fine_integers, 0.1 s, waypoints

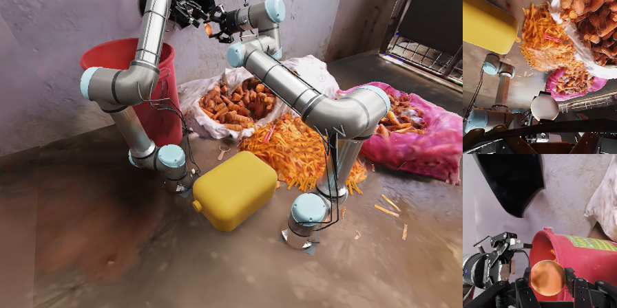R 335 278 669, 9 94 -34, 6 -34 -94, 52. L 331 301 692, 15 -84 -53, 98 17 0, 87. Camera -554 -269 980, 63 32 -71, 45 -89 0
33513,27811,66866,-19171,55,-1203,5234,33102,30065,69193,14394,17123,-7986,8705

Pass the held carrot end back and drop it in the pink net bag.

33521,27784,66962,-19123,61,-1226,1248,32851,31870,71336,14425,17172,-7978,8724
